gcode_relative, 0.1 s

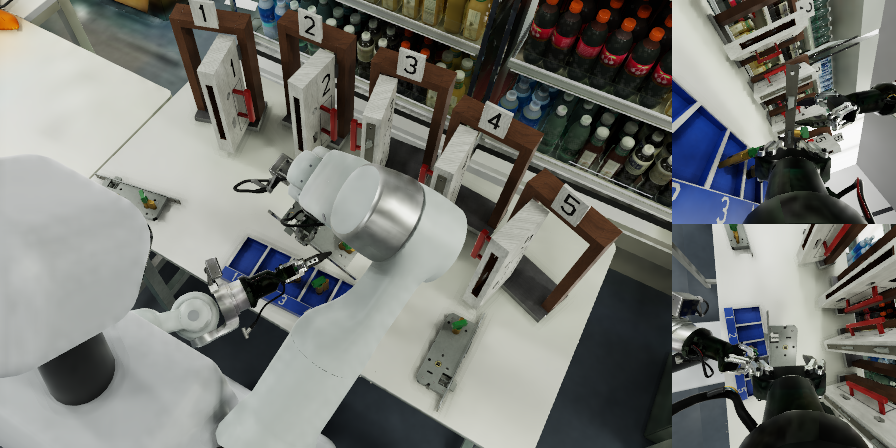R 490 -12 147, 21 15 -97, 97 -11 20, 83. L 454 -48 107, 85 -53 -2, -20 -35 92, 20. Camera -13 -343 1179, 44 25 -86, 50 -87 0

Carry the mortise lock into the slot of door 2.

T1 G91 G1 X0.2 Y0.6 Z0.0 A0.0 B0.0 C0.0 S84.3
T2 G91 G1 X-0.3 Y-0.1 Z-0.1 A0.0 B0.0 C0.0 S0.0
